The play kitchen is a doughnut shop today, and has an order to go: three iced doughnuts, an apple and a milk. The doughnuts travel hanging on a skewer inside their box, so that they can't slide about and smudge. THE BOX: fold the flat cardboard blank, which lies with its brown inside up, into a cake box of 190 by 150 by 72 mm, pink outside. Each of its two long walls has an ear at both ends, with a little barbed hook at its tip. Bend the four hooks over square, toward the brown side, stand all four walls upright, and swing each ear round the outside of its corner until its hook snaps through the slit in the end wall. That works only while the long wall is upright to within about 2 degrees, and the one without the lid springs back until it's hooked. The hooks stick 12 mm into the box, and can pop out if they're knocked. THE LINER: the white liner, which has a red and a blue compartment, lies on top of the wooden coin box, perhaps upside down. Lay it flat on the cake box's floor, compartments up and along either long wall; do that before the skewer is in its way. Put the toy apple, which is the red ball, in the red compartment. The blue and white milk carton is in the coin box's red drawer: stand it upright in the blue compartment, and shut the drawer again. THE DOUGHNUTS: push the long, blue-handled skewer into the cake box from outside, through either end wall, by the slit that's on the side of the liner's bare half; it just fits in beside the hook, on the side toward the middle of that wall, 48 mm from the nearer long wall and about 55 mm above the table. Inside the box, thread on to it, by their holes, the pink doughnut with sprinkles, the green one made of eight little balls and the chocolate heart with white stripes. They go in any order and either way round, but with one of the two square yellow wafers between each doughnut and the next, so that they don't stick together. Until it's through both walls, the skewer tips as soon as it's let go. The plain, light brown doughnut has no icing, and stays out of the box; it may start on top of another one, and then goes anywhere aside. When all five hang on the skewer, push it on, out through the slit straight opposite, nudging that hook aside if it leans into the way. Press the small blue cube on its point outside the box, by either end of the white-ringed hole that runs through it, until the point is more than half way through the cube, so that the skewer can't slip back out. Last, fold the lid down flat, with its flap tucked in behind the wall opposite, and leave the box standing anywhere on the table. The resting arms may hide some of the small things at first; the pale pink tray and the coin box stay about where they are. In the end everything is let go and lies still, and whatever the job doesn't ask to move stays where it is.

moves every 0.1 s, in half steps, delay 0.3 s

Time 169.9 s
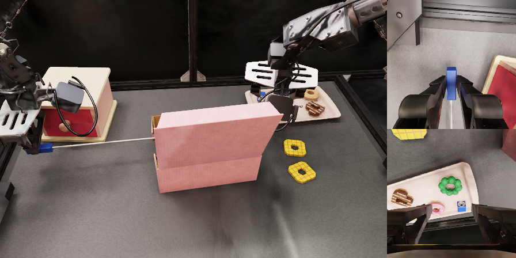C543 R547617404509590543598500481062 L420618360500600500484500599014

R538506544 L532498506
R550508556 L538498505
R554514558 L540500506
R550520556 L538498505
R547524551 L535498507
R533520535 L523498506
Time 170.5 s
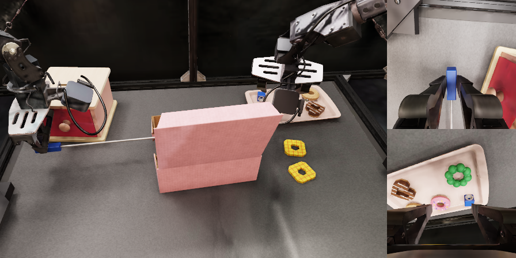C543 R553619411509590542598499481062 L425618361501600500484500599014

R518532513 L528500505
R506538501 L533500506
R503540497 L536498505
R503530495 L524498504
R503522495 L517498504
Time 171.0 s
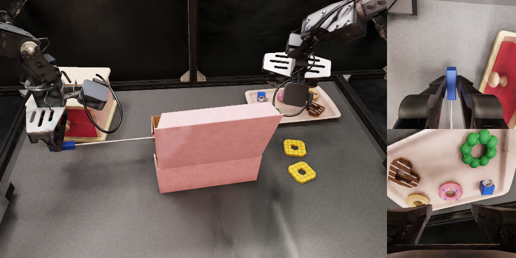C543 R560622420508590543598501481062 L432618362500600500484500599014

R503520495 L517498504
R503520495 L518498502
R503518495 L514498501
R503518497 L514498501
R503516497 L512498501
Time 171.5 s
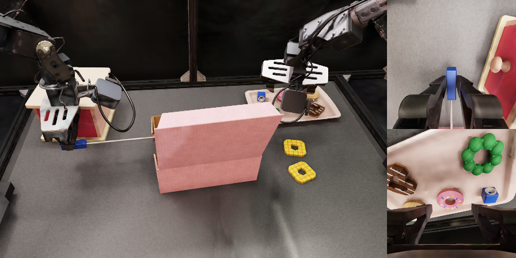C543 R560626420508590543598501481062 L437618363501600500484500599014

R503516495 L514496501
R503516495 L510498500
R505514495 L506498501
R503512495
R503510497
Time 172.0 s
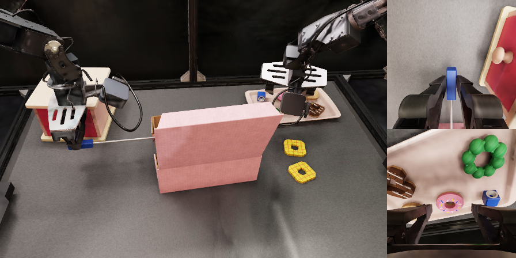C543 R560628420508590543598501481062 L440618363501600500485500599014

R505510495
R503510495 L502496500
R503508497
R503504497
hold
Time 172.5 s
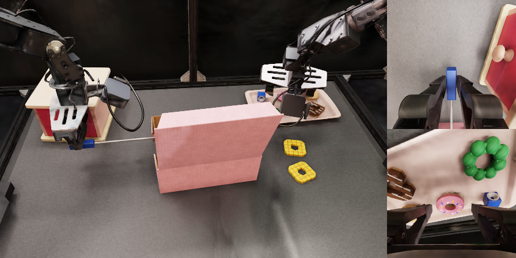C543 R560629420508590543598500481062 L441618363501600500485500599014

hold
hold
hold
R500500500500500498460
R498498501502500500460
R500500500502500500460
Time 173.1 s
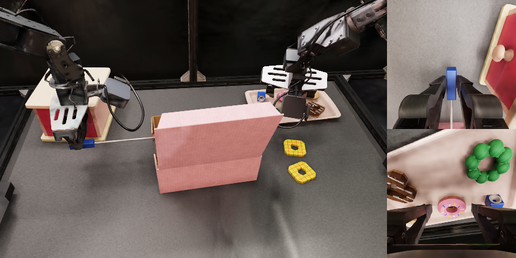C543 R560630419508590542598500481062 L441618363500600500485500599014

R500500500500500500460
R498500500500500500460
R498498500500500500460
R493470496
R488442491500502502490
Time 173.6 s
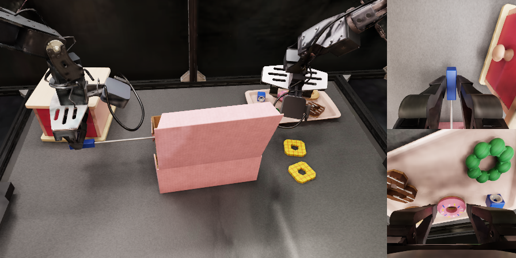C543 R561630420509590543598500481046 L441618363501600500484500599014

R470430480493512513490
R455432474486520523490
R448444469481524528490
R447452466480526532490
R445456466480528532490
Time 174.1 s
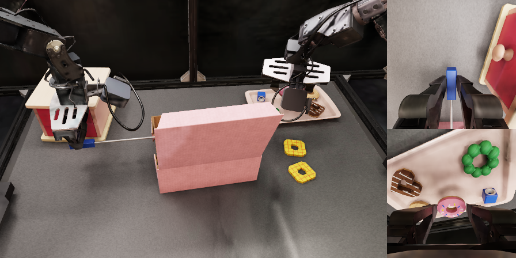C543 R560623417509592539597501476046 L441617363501600500485500599014

R443460465480528532490
R443460465480528532490
R443460463480528532490
R439460462478528532490
R439462462478528532490
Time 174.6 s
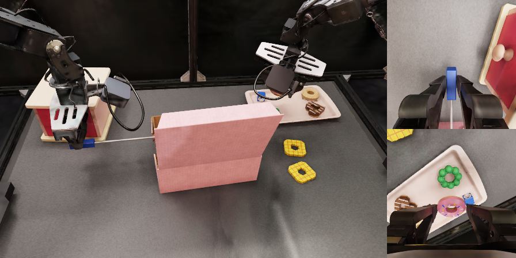C543 R551617409497597522588513455046 L441617363501600500485500599014

R439462464480530532490
R439462462480530532490
R437462464481528535490
R439466462479528534490
R440468460479530534490
